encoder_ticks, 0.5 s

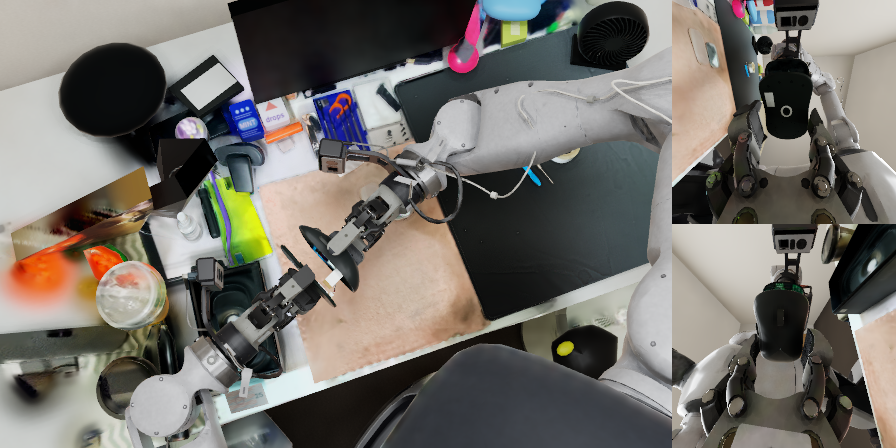R joints -14 -24 -22 -90 76 -41 51, 351 -148 217, 14 99 0, 0 0 -100, 60. L joints 59 -80 -56 -72 -21 -6 -70, 358 -97 216, -14 -99 0, 0 0 100, 59. Camera 225 5 1162, 15 -19 -97, -78 -63 0
1886,1777,1796,1023,2914,1576,2629,60,2717,1134,1416,1223,1807,1982,1257,59

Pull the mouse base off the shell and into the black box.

1841,1801,1852,1036,2916,1584,2668,20,2717,1135,1415,1222,1807,1983,1257,17
